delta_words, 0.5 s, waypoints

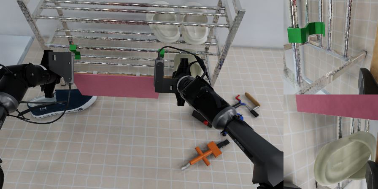R 117 558 463, -5 65 75, 4 -75 66, 9. L -280 556 485, 4 73 68, -4 68 -73, 10. Camera 764, 0 81 58, 100 0 0

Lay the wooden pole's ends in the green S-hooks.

R left 7 down 19 away 74 tipaway 5 cw 1 close 9 L left 7 down 19 away 78 tipaway 5 tipright 1 close 10
